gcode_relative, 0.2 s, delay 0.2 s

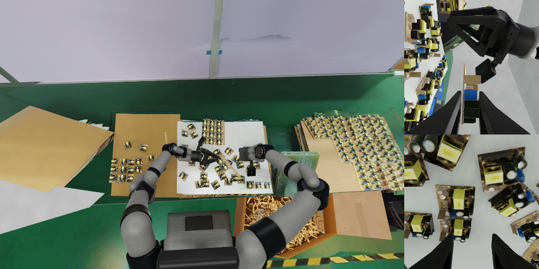R 422 -267 60, 27 0 -96, -1 100 0, 34. L 400 -109 86, -15 -99 2, 2 2 100, 16. Camera 63 -5 1163, 40 -3 -91, -4 -100 1

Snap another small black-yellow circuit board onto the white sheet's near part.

T1 G91 G1 X-11.0 Y27.4 Z19.3 A-0.2 B0.0 C7.4 S36.2
T2 G91 G1 X0.0 Y0.0 Z0.0 A0.0 B0.0 C0.0 S0.0
